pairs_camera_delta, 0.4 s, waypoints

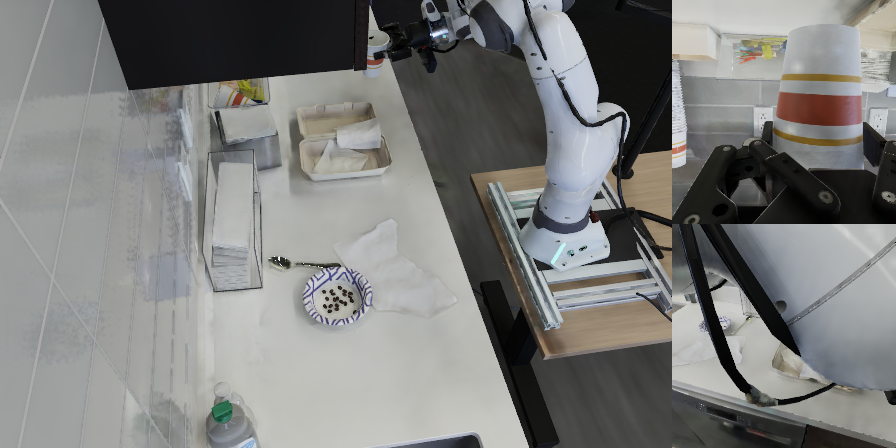R 103 -510 1658, -97 26 4, 18 77 -62, 79. Camera 1284, 0 -64 -77

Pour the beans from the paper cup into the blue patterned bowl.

position x=+1 y=+4 z=-1 rotation rx=-1.1 ry=+0.3 rz=-0.8 grip=+1
